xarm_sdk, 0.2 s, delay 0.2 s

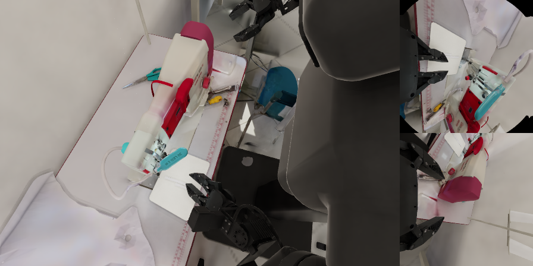R 260 -438 203, 74 32 -59, 38 -93 -3, 108. L 215 99 83, 73 -36 -58, -7 -88 46, 30. Camera 161 183 703, 12 -37 -92, -95 -32 0
right.set_servo_cartesian([260.4, -438.2, 202.7, -176.8, -53.6, 19.6])
right.set_gripper_position(850)
left.set_servo_cartesian([214.7, 98.7, 83.2, 141.3, -42.2, 24.0])
left.set_gripper_position(233)

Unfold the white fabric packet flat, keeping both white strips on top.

left.set_servo_cartesian([212.5, 106.6, 88.0, 141.0, -42.3, 24.4])
